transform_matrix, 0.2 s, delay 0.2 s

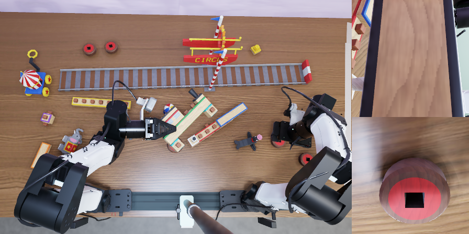R 212 -386 55, -1 1 -100, -20 -98 -1, 79. L 223 16 148, 6 -98 -18, -18 -19 97, 31. Camera 40 21 912, 28 -2 -96, 0 -100 2
right matrix: 0.980 -0.199 -0.005 0.212 -0.199 -0.980 0.008 -0.386 -0.007 -0.007 -1.000 0.055; gripper: 0.079
left matrix: 0.983 -0.176 0.057 0.223 0.023 -0.188 -0.982 0.016 0.183 0.966 -0.181 0.148; gripper: 0.031

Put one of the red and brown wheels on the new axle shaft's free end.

right matrix: 0.980 -0.200 -0.003 0.212 -0.200 -0.980 0.008 -0.386 -0.005 -0.007 -1.000 0.030
left matrix: 0.983 -0.175 0.056 0.223 0.022 -0.189 -0.982 0.016 0.182 0.966 -0.182 0.148; gripper: 0.000
